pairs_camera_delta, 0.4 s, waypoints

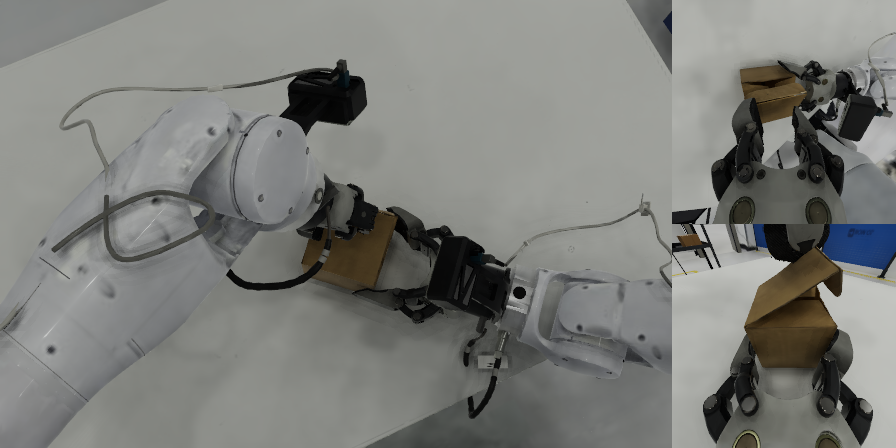R 41 35 883, -94 -29 17, 32 -91 25, 92. L 9 -6 804, 41 16 90, 88 18 -44, 39. Camera 908, 0 -25 -97

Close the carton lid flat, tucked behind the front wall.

R: position x=+0 y=+0 z=+0 rotation rx=+0.0 ry=+0.0 rz=-0.1 grip=-7 | L: position x=+1 y=-1 z=+6 rotation rx=+0.0 ry=+0.0 rz=+0.1 grip=+1
